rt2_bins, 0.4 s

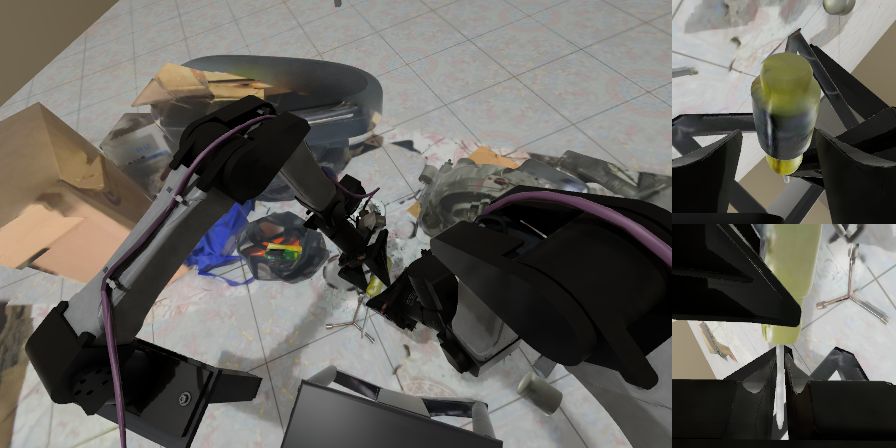R 229 45 202, 31 68 -67, -17 -65 -74, 6. L 278 53 177, -28 -72 -63, 18 -69 70, 64. Camera 83 -15 821, 43 27 -86, 29 -94 -15

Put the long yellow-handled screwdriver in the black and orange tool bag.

0 128 128 128 128 128 128 255 128 128 128 127 127 129 192
